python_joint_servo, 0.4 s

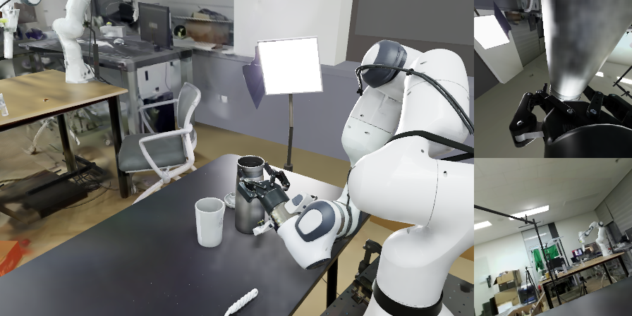R joints -66 57 28 -142 139 69 151, 544 -184 212, 88 -25 39, 27 96 1, 88. Camera -163 629 757, 62 -66 -43, -73 -69 0
arm.servo_j([-1.147, 0.992, 0.485, -2.470, 2.424, 1.205, 2.627])
arm.gripper.move(0.088)

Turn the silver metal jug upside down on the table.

arm.servo_j([-1.174, 1.029, 0.520, -2.431, 2.413, 1.250, 2.604])
